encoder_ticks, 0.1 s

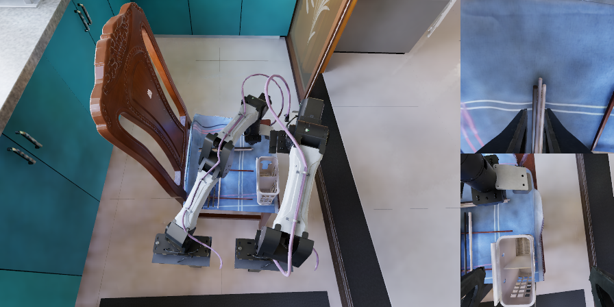R joints -13 75 90 -77 -6 -11, 282 -201 311, 46 -1 -89, -3 -100 0, 90. L joints -29 149 142 -81 1 56, 442 -95 76, 3 -3 -100, -100 -9 -2, 14. Camera -140 -36 970, 50 3 -87, 6 -100 0
1896,2904,3072,1167,1985,1928,90,1722,3743,3664,1127,2060,2685,14

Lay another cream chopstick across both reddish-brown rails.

1896,2904,3072,1167,1985,1928,90,1723,3779,3671,1143,2077,2715,14
